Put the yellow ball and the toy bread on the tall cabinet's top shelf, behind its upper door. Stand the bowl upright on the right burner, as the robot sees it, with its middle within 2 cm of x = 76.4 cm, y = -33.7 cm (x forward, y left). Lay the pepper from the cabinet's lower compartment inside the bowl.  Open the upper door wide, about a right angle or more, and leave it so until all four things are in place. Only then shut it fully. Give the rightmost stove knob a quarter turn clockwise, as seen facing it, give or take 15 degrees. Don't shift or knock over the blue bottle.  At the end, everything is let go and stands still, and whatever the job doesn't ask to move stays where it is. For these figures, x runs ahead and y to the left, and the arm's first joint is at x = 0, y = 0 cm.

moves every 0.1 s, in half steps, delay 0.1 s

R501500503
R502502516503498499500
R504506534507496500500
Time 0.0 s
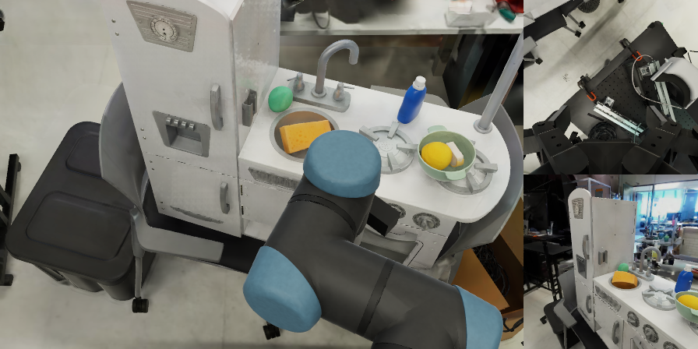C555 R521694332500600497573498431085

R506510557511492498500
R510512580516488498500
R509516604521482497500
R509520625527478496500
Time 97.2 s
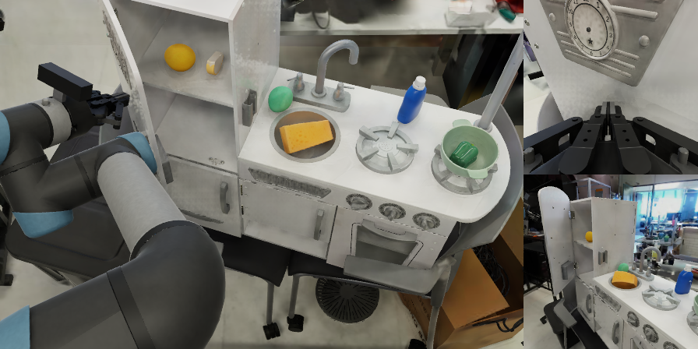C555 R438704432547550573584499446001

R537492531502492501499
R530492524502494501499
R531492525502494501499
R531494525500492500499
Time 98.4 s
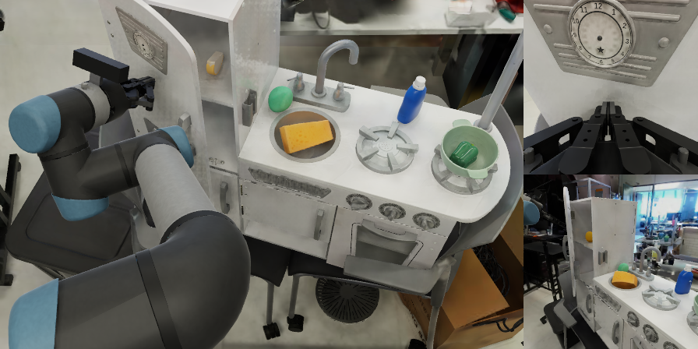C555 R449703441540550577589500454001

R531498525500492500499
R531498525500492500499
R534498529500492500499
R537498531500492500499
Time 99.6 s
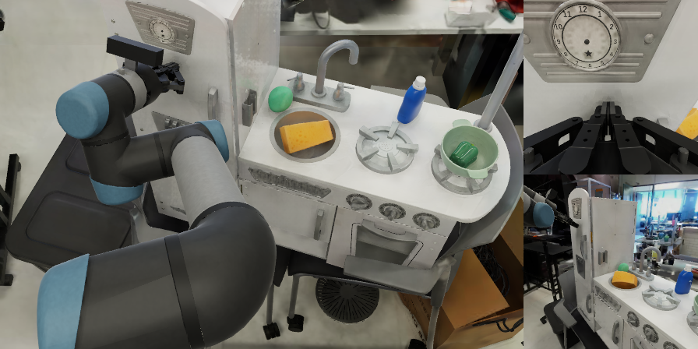C555 R459703451532550580593500463001

R503490499
R497484486
R494478477
R489472469
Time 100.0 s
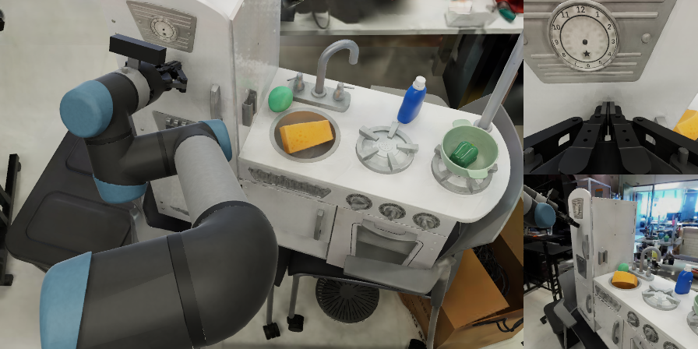C555 R460703451532550581593500463001

R487470465500500500527
R486468462500500500527
R485466461500500500527
R486466460500500500527
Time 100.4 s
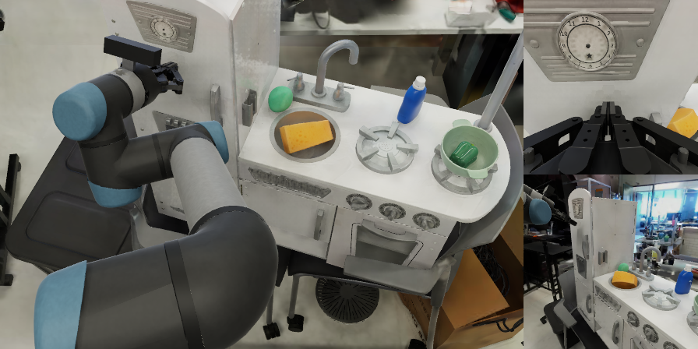C555 R459700447532550581593500463007

R484466459500500500516
R484466459
R487472468
R491478477
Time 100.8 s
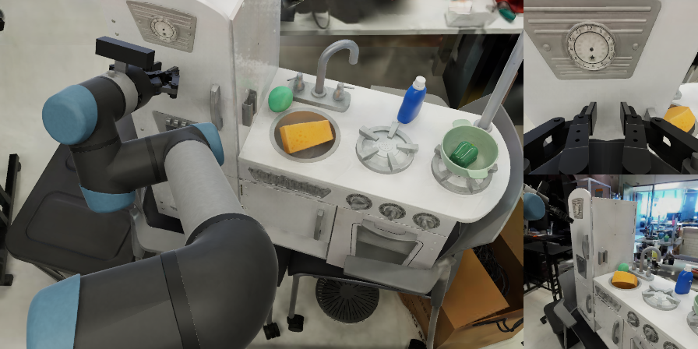C555 R457697443532550580593499463028

R494484487
R498490492
R499492494
R499496497
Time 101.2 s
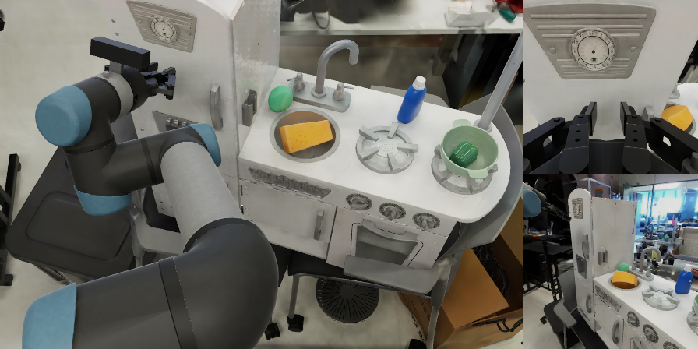C555 R456695441532550580593499463028

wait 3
R501502503
R501502503
R501502503
R501502503
hold
hold
R516508501
R559524493499498494500
R617548478498496489500
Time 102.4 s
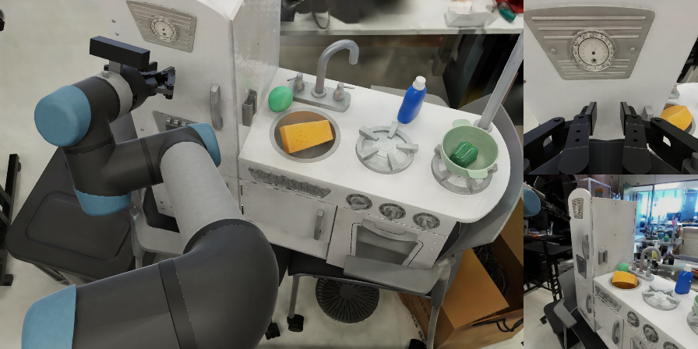C555 R457694441532550581593500463028

R678570454497494483500
R724582427496492476500
R685566432496494481500
R695564410498494477500
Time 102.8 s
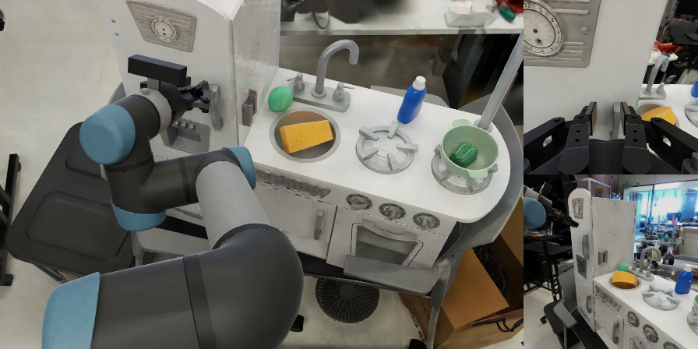C555 R475702437533549581594493465028

R688558395498494477500
R676552388498494477500
R643540398499494480500
R597524425498496484500
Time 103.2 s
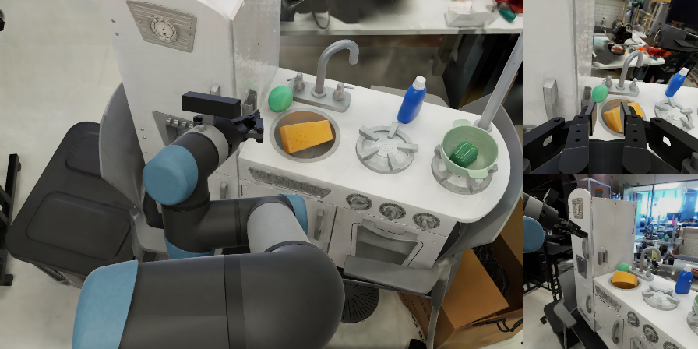C555 R497710426536547581593485468028

R558512452499498490500
R530504472
R514500485
R507498490
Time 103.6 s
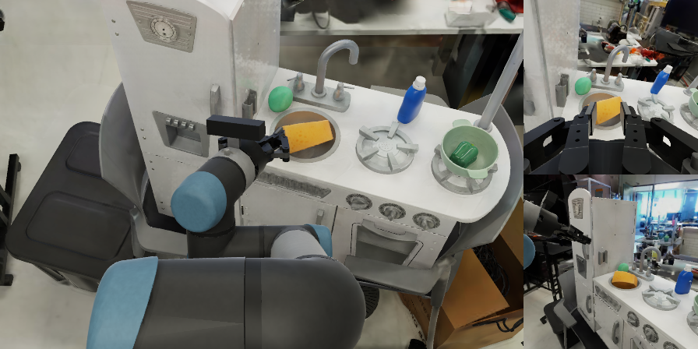C555 R506713419537545581593480469028

R503498495
R501496496
hold
hold
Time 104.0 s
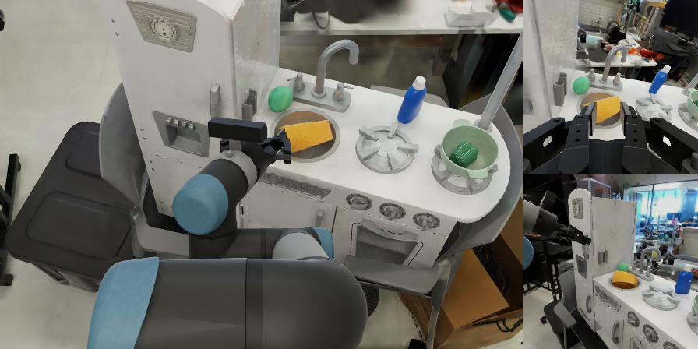C555 R507712418537545581593479469028

hold
hold
R514514504
R552544512497500498500
R608590521493498496500
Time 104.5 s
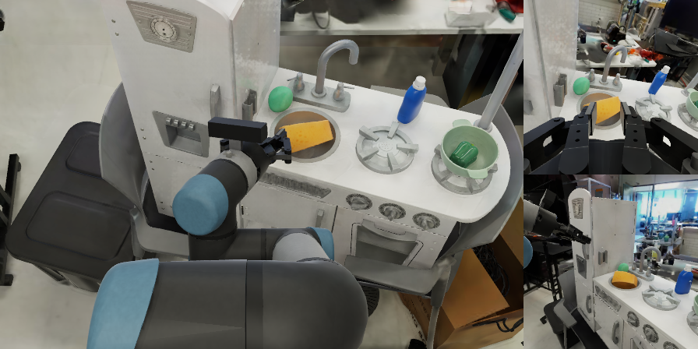C555 R507712418537545581593479469028

R674644523489498491500
R656630518491498492500
R703664504490498489500
R738690479490498486500
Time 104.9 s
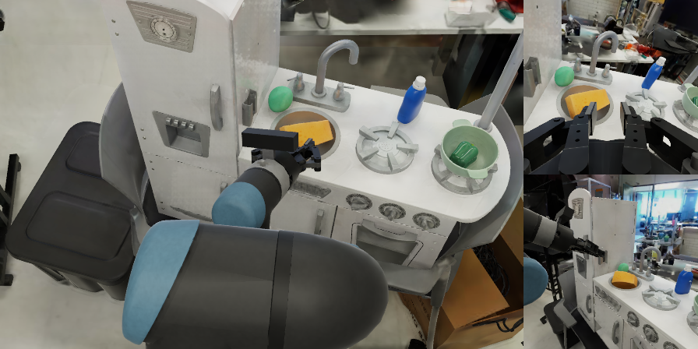C555 R520723421538546580592476470028

R697658476493498488500
R725678448493498486500
R665632452495498490500
R684650427493498488500
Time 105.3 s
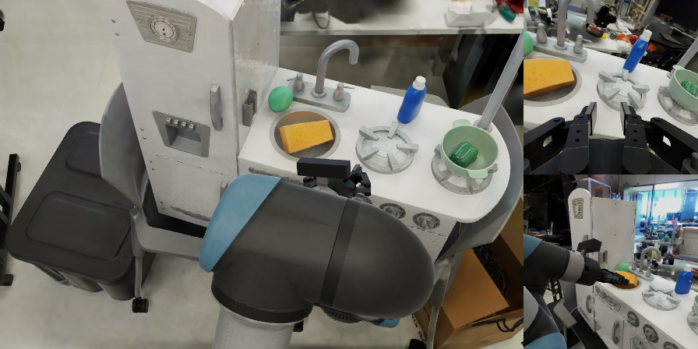C555 R549744419540547579591470472028

R690658402493498486500
R651628415493498488500
R648626401494498487500
R624612402496498488500
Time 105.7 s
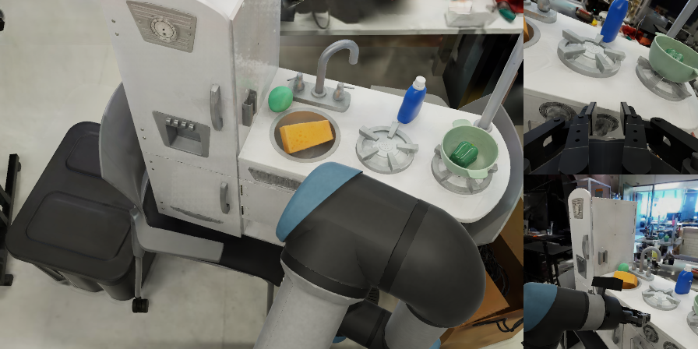C555 R570761409542546578590465473028

R599592414498500489500
R568566437498500492500
R541542460
R520524477
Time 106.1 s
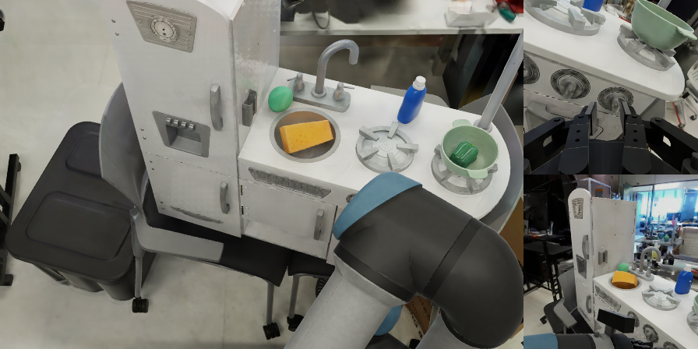C555 R583771400543545578588460474028

R509516489
R504510493
R502508497
R498504499
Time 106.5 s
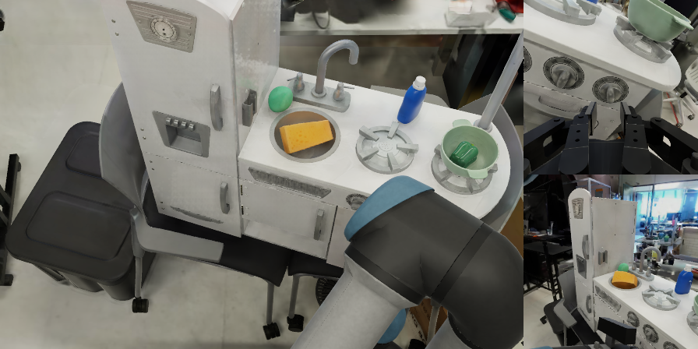C555 R585773397544545578587459474028

hold
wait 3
R505502510
R513508520501500503500
R513508520
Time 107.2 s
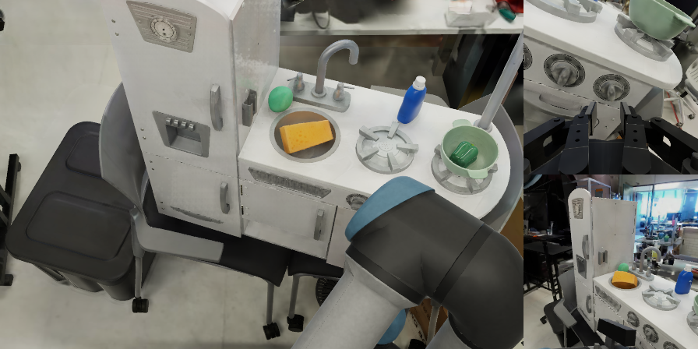C555 R585774397544545578588459474028

R517512525
R519514529501502503500
R515512524
R517514528
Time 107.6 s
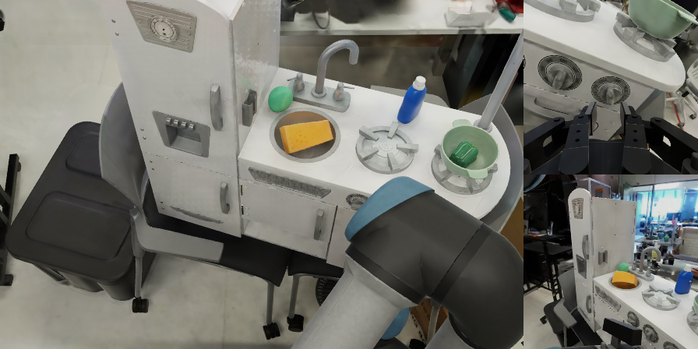C555 R586775400544546578588460474028

R518516531
R515514524
R513512520502500501494
R509510515502500501494
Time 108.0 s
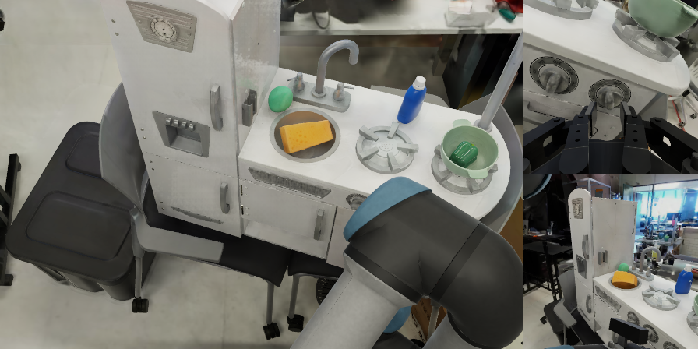C555 R588777403544546577588461473028

R505506510502500501489
R505504508500500500489
R502502504500500500492
R501502503500500500493
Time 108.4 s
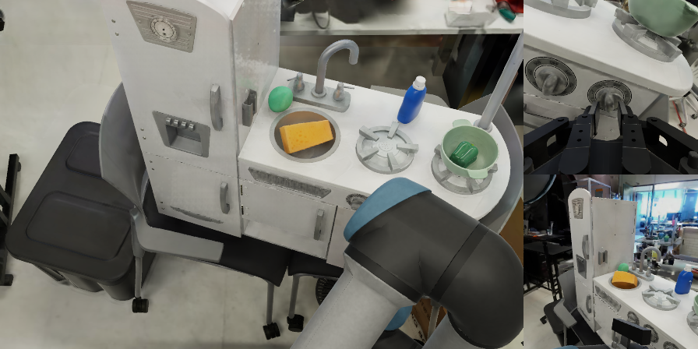C555 R589778405544545578588461473020

R502502501500500500495
hold
hold
hold
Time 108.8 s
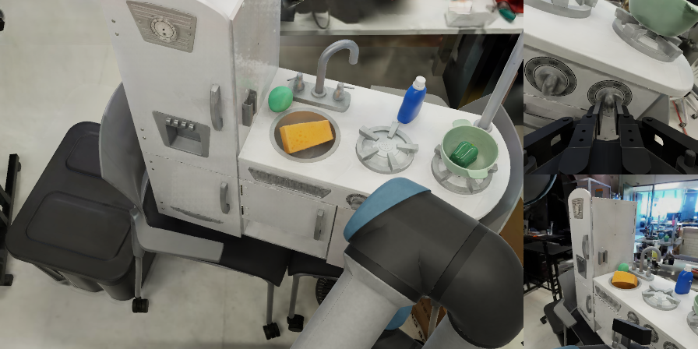C555 R589778405544545578588461473015

R500500500507506512500
R500500500514514523500
R500500500527526546500
R500500500537538565500
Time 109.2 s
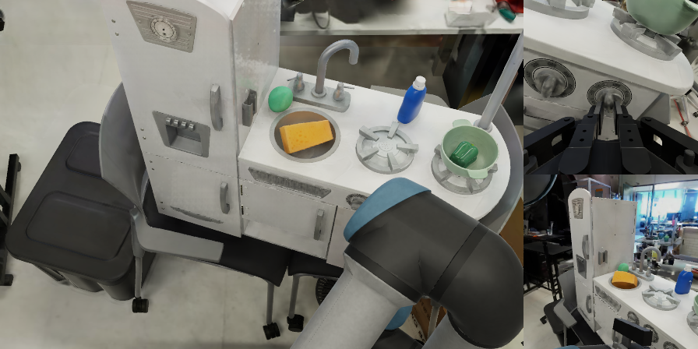C555 R589778405544545578589465470014

R500500500549550587500
R500500500556558601500
R500500500561564611500
R500500500565568616500
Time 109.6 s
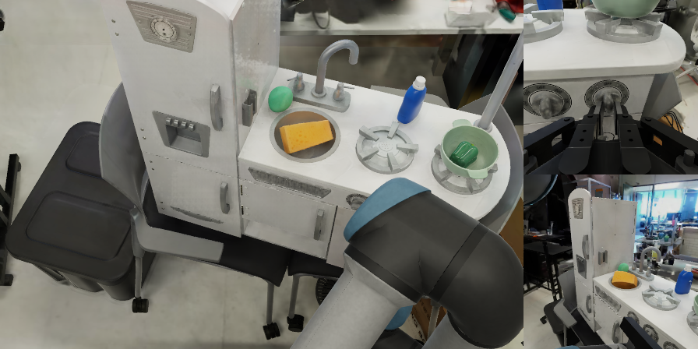C555 R589778405544545578587501450014

R500498500567570620500
R501498498569572621500
R501498498565568616500
R501498498562564610500
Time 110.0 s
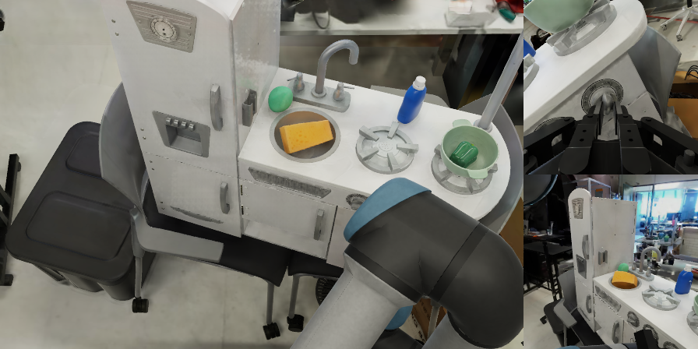C555 R589778405543546578556554437014

R501498498547548581500
R501498498532532554500
R501498498518518531500
R501498498507510514500
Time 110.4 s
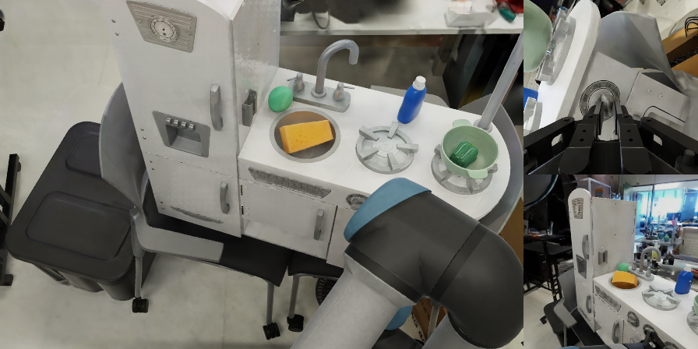C555 R589778405543546578517580443014

R501498498503504507519
R501498498502502504519
R497490491502502501519
R490484482500500500519
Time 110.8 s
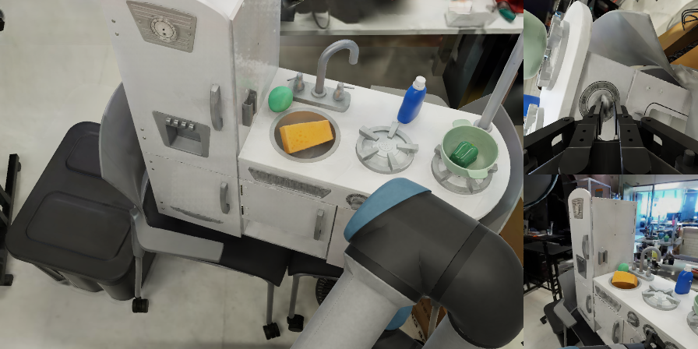C555 R589778405543546578511583445019

R486476474501500498525
R485472469499500497517
R486476474499498497518
R486474474499498497540
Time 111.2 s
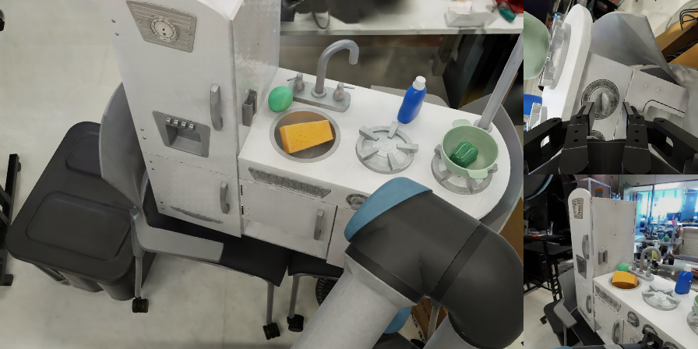C555 R588777403543546578511583445032

R485474471499498497540
R488476478499498497536
R488474475499500497535
R486474474499500497523
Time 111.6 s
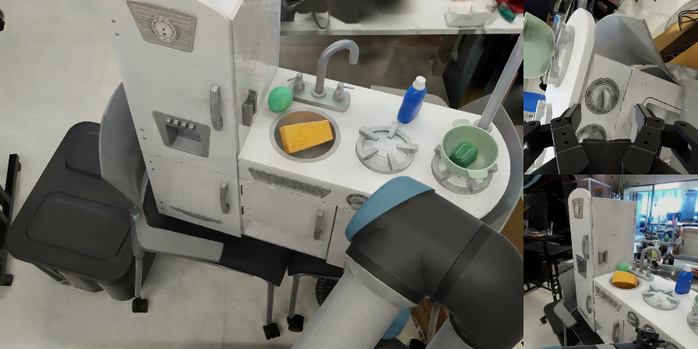C555 R586774399543546578511583445069

R488478478499500497509
R492482483
R495486490
R499490494
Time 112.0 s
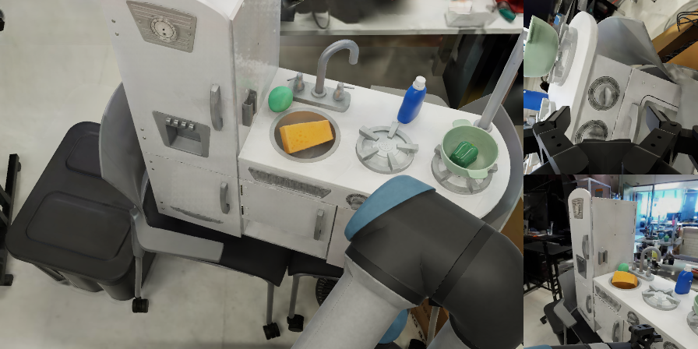C555 R584772397544546577511583445085

R499492497
R501494498
R502494501
R502496501
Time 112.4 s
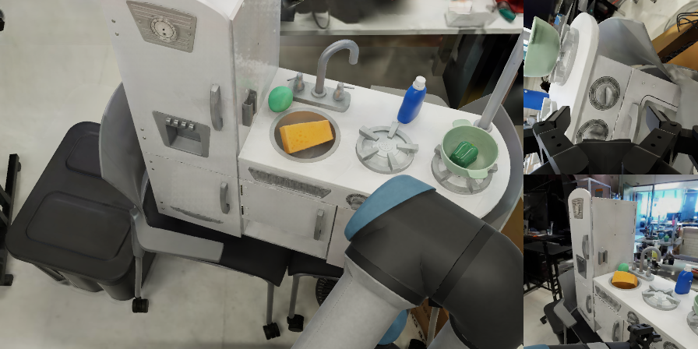C555 R584771396544546577511583445085

hold
hold
hold
hold
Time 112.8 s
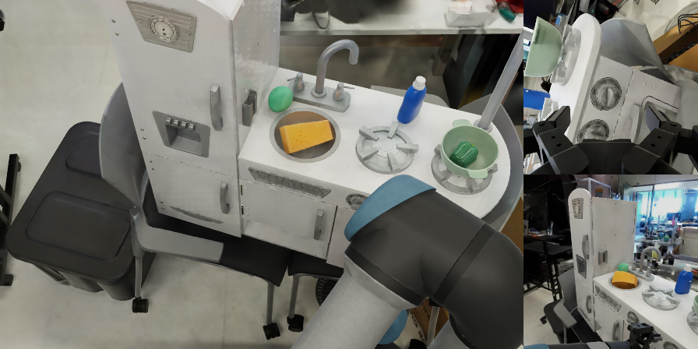C555 R584771396544546577512582445085

hold
hold
hold
hold
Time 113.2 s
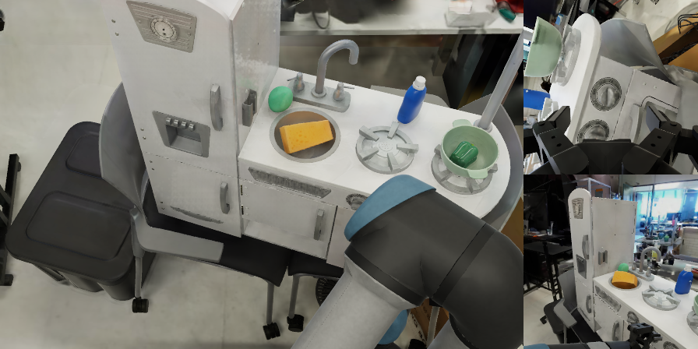C555 R584771396544546577512582445085

hold
hold
hold
hold
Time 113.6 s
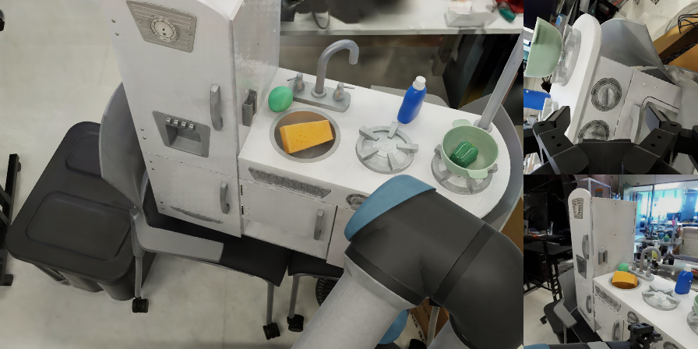C555 R584771396544545577512583445085

hold
hold
hold
hold
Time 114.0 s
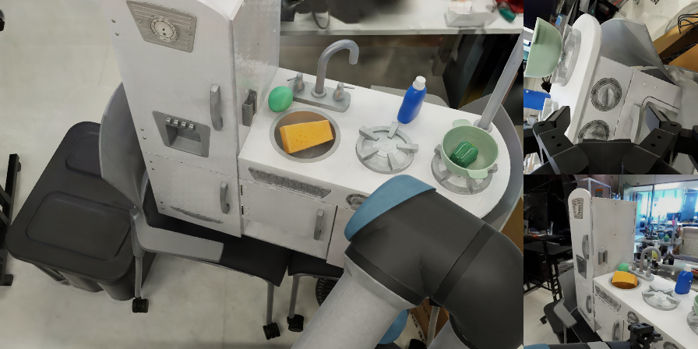C555 R584771396544546577512583445085

done
